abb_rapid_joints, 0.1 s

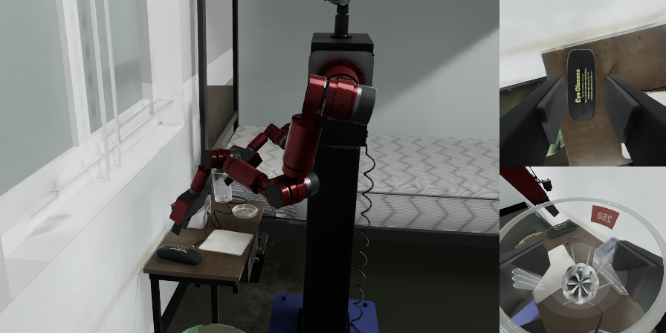R joints 112 -87 23 82 -5 -32 -146, 402 -46 191, 58 64 -51, 72 -69 -5, 65. L joints -101 -101 130 -83 12 77 -27, 492 223 120, 39 -10 -91, -25 -97 0, 35. Camera 47 1768 913, 13 -93 -34, -99 -14 0
T_ROB_R: MoveAbsJ [112.3,-87.0,23.3,81.6,-4.7,-32.4,-145.8], vmax, fine, tool0;
T_ROB_R: g_MoveTo 64.6;
T_ROB_L: MoveAbsJ [-100.7,-101.0,130.1,-82.8,12.0,76.5,-27.1], vmax, fine, tool0;
T_ROB_L: g_MoveTo 34.8;

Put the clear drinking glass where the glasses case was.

T_ROB_R: MoveAbsJ [119.2,-88.1,15.7,79.3,2.4,-32.0,-148.2], vmax, fine, tool0;
T_ROB_R: g_MoveTo 57.8;
T_ROB_L: g_MoveTo 33.5;
